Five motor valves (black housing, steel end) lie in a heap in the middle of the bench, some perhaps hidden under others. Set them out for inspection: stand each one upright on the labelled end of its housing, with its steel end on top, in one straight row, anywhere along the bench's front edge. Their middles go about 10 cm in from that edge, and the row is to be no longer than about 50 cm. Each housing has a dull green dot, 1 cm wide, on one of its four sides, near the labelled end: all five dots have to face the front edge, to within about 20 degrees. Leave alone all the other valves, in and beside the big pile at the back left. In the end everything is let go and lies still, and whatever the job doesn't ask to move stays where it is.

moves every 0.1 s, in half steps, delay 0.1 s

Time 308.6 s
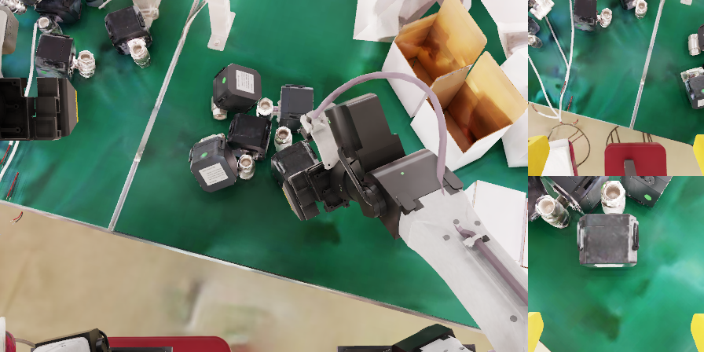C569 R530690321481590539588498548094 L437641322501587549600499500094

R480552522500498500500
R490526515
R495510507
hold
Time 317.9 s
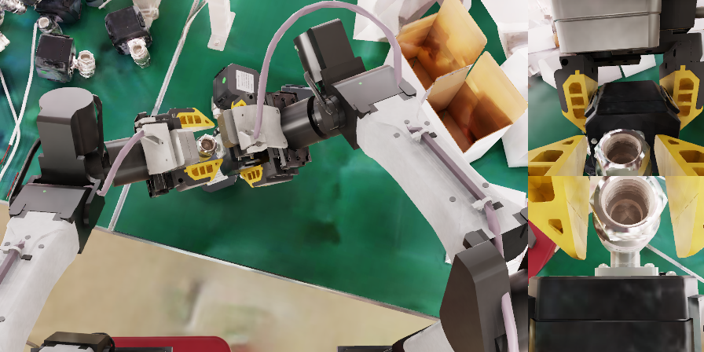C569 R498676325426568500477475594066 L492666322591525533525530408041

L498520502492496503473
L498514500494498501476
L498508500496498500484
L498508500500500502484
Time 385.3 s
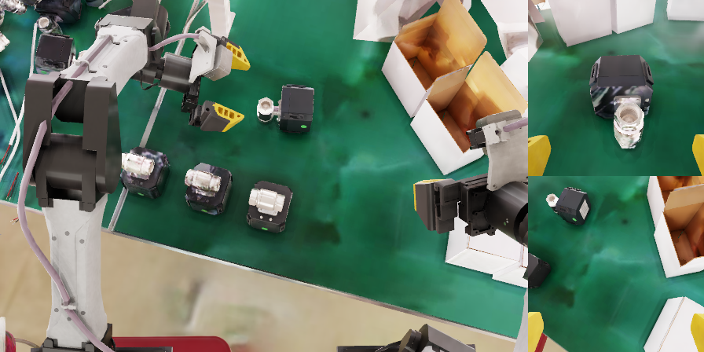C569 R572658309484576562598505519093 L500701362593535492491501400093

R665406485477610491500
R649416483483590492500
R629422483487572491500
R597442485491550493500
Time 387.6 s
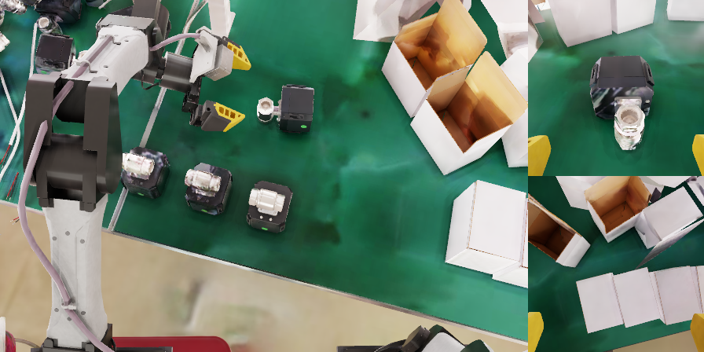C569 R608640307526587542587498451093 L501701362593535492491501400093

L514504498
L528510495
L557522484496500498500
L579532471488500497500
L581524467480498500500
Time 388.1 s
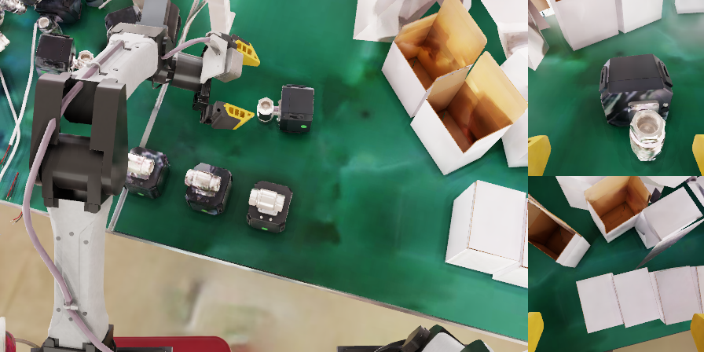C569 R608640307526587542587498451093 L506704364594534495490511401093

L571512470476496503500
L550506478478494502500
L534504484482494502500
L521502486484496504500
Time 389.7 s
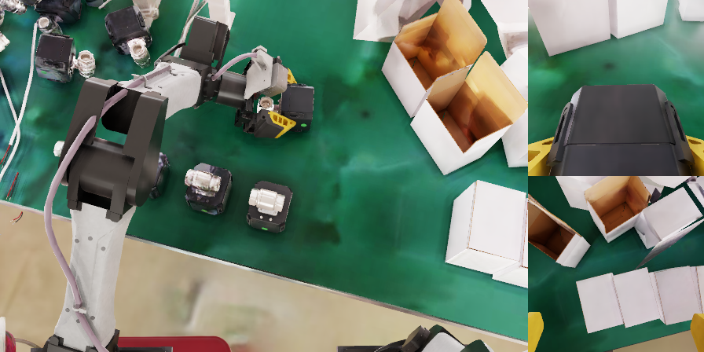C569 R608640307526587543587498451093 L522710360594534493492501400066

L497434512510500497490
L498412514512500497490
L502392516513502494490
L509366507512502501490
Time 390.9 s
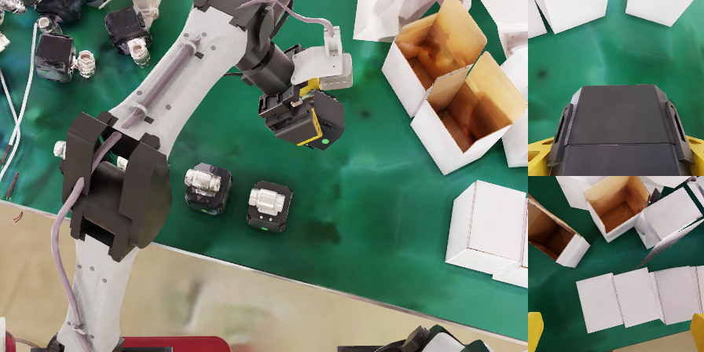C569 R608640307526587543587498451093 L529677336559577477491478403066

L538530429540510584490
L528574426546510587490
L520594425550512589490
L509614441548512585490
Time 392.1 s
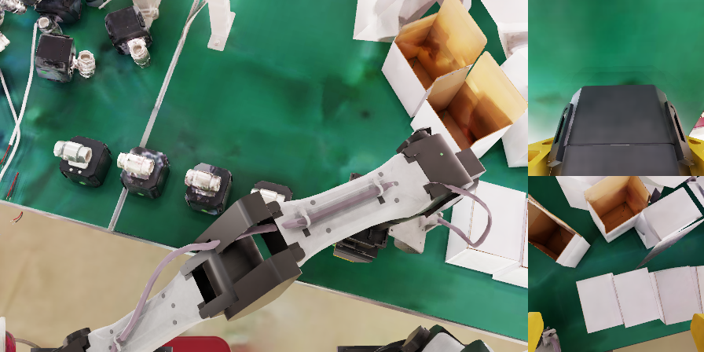C569 R608640307526587543587498451093 L539705306472596508474500404066

L498516520507498505490
L500516522506498503490
L500514522506498503490
L502512516
L502504514
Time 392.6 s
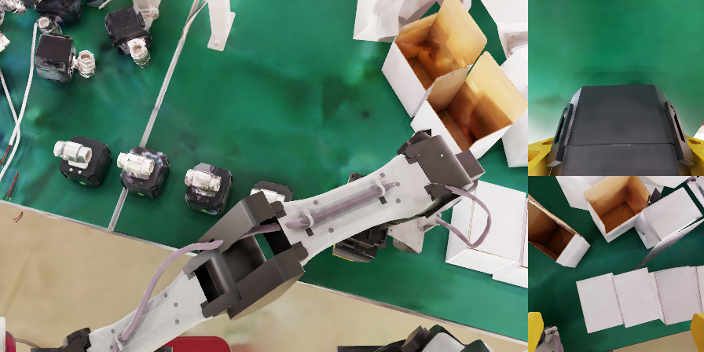C569 R608640307526587543587498451093 L539706306470595509474501404066

L501498510
L501496506
L498498504
hold
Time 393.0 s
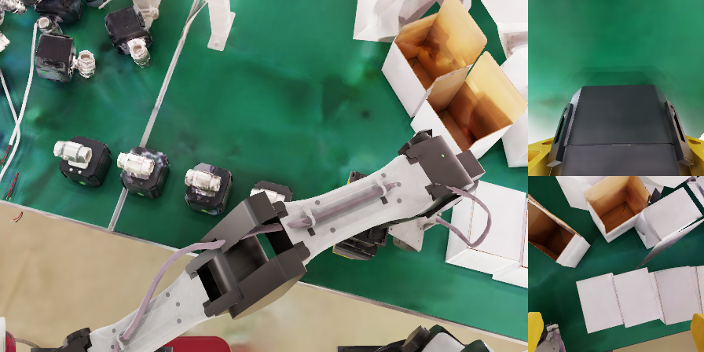C569 R608640307526587543587498451093 L539707307470595510474502404066

hold
hold
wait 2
L500508496497500506490
L497518494493502511490
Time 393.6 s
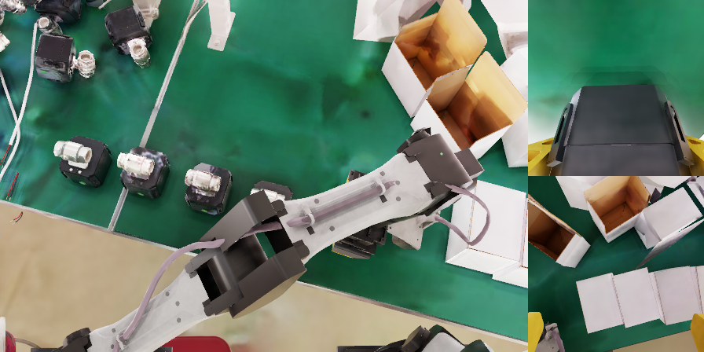C569 R608640307526587543587498451093 L539707308470595510474502403066

L497528494493502511490
L495532494495502511490
L495520494497502506490
L497508494
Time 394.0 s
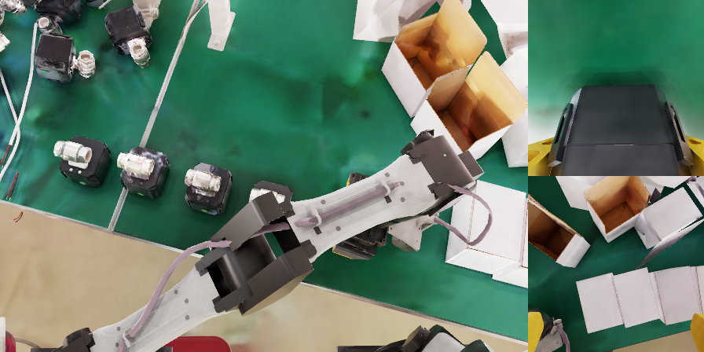C569 R608640307526587543587498451093 L539710308466594509474499403066

L497504494
L497504494
L497504494
L497504494
L497504494498502504526
L497504494498502504526
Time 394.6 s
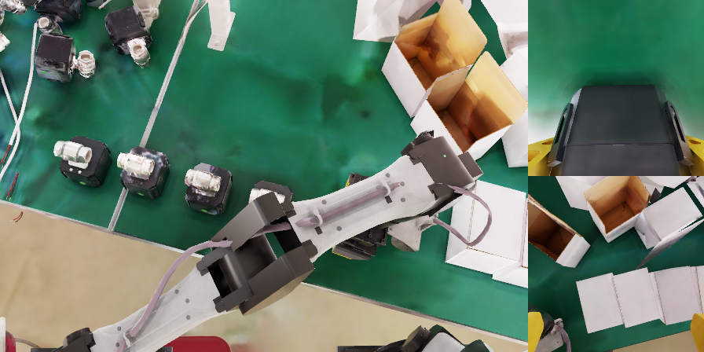C569 R608640307526587543587498451093 L539711308466594508474499403070

L498506496498502502518
L502506498
L500486496498500498500
L497466494499500494500
L500442496503500490500
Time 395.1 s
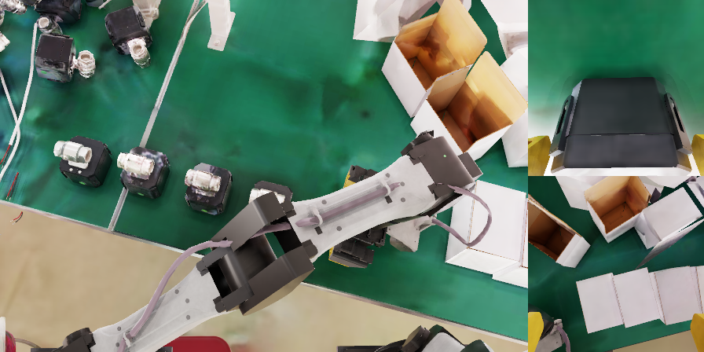C569 R608640307526587543587498451093 L539710308465593509474499403091

L502420496506500483500
L502386498509500475500
L500364498513500470500
L488358499512492466500
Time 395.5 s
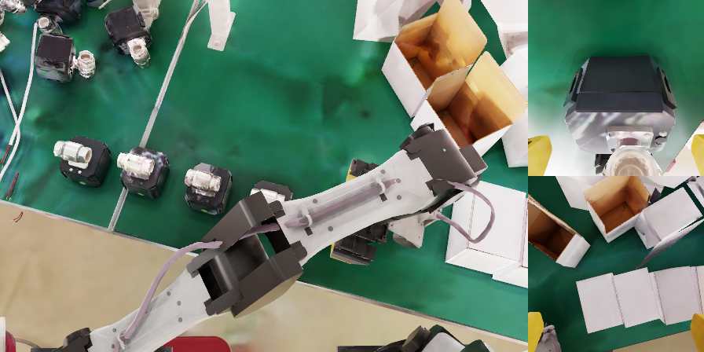C569 R608640307526587543587498451093 L539701308470595512474504404091

L472364499509484469500
L430382504503468473500
L392396510498450478500
L362410512494432479500
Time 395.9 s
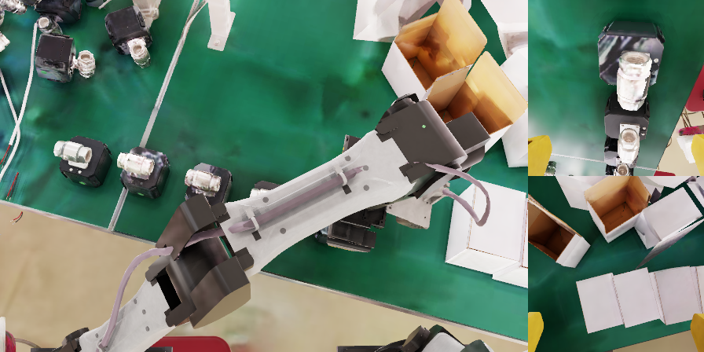C569 R608640307526587543587498451093 L533681309482597516483513402091

L354418508493422477500
L354426504497414472500
L357432502501408470500
L357436500508402463500
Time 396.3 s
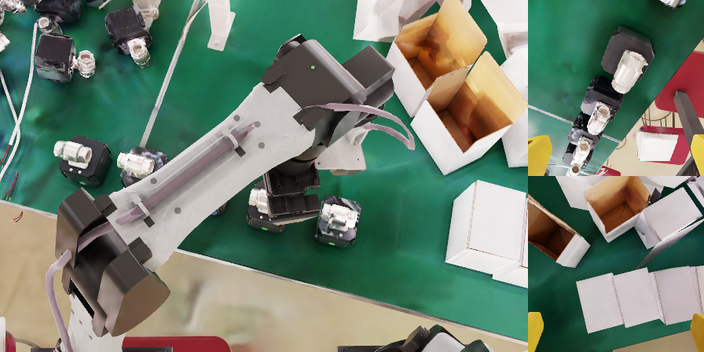C569 R608640307526587543587498451093 L508669313486599509524512404091

L360438504519398456500
L362436506527400453500
L362436504529402454500
L362440504530408458500
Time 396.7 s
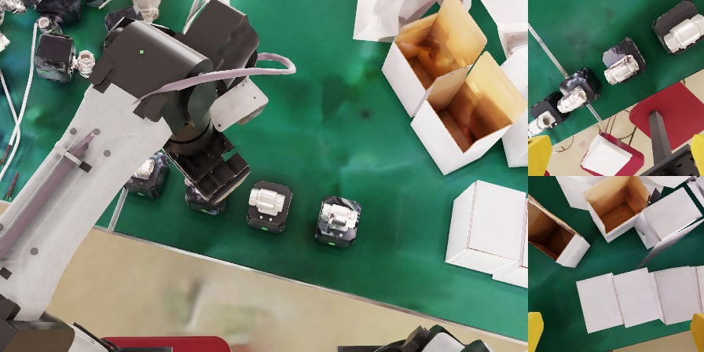C569 R608640307526587543587498451093 L482658316500598519572513432091

L364446505530414462500
L366440509530424466500
L369432513533434470500
L387446515526452477500
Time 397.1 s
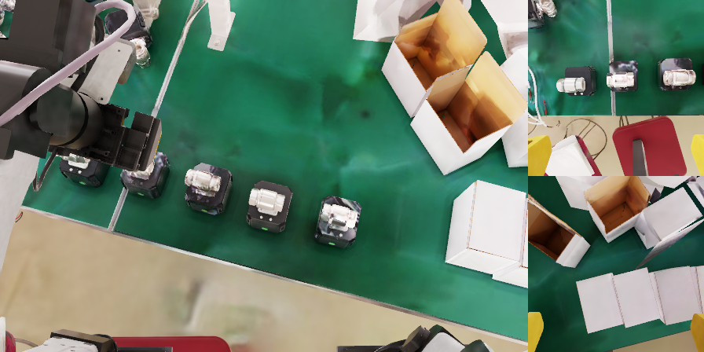C569 R608640307526587543587498451093 L456648319501592538597508477091

L405456517520466482500
L435464515515484486500
L455470513513494490500
L483482512509502493500
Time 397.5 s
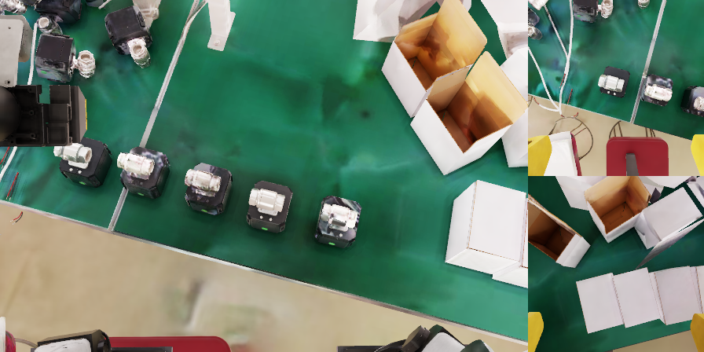C569 R608640307526587543587498451093 L438643321497589546600502502091

L499486508507506493500
L507486507507508495500
L507486507507506495500
L507488505506506497500
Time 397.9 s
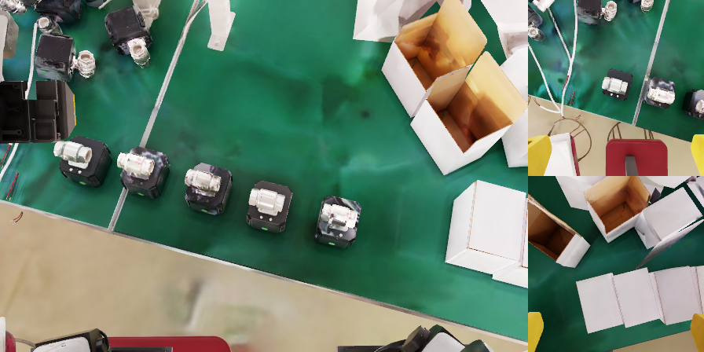C569 R608640307526587543587498451093 L436642322498589546600501502091

L505488506506504497500
L503490506506504497500
L502494504
L502496502
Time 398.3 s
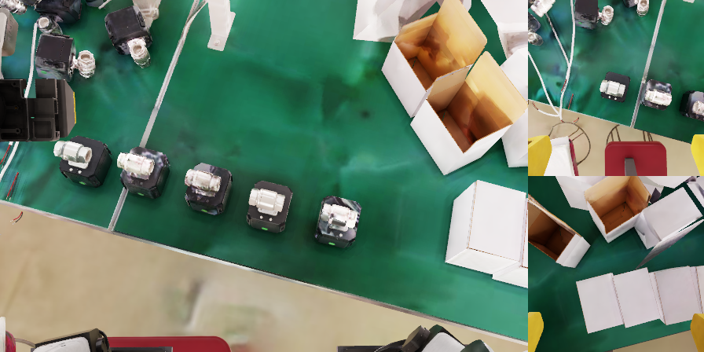C569 R608640307526587543587498451093 L436641322500588548600499501091

hold
hold
hold
hold
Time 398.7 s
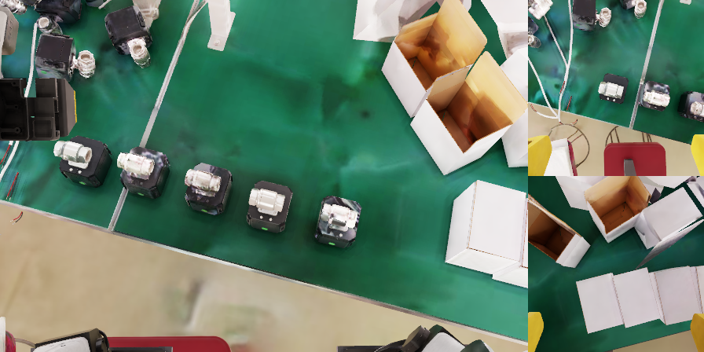C569 R608640307526587543587498451093 L437641322501587549600499500091

hold
hold
hold
hold
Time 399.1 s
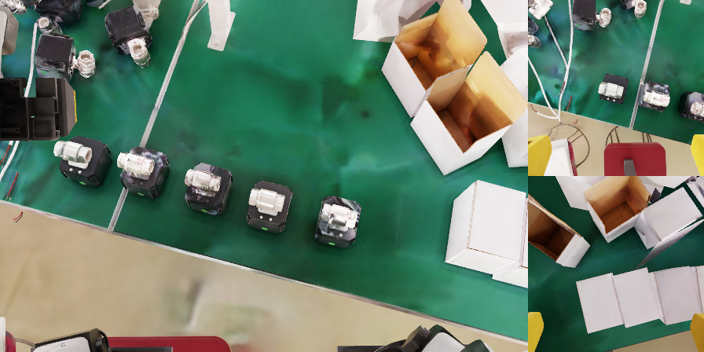C569 R608640307526587543587498451093 L437641322501587549600499500091

hold
hold
hold
hold
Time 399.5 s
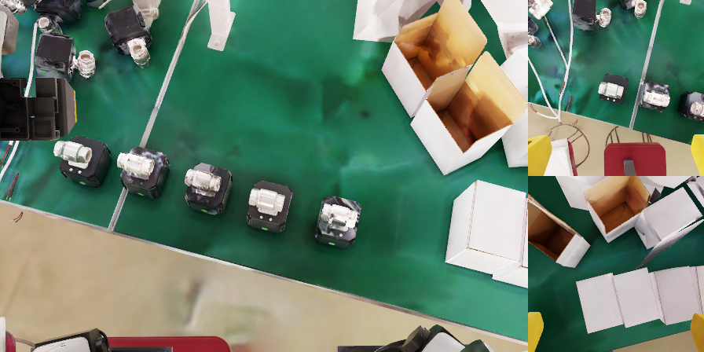C569 R608640307526587543587498451093 L437641322501587549600499500091

hold
hold
hold
hold
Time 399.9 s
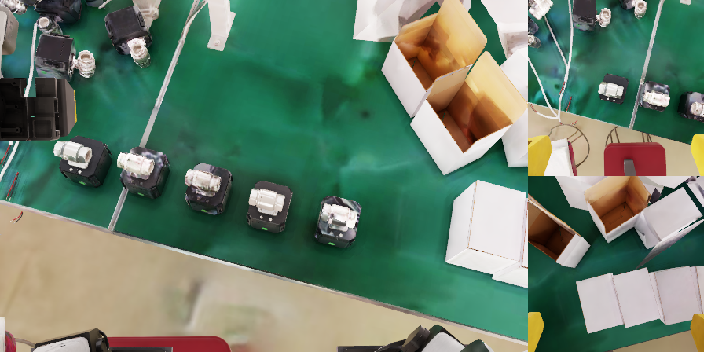C569 R608640307526587543587498451093 L437641322501587549600499500091

done
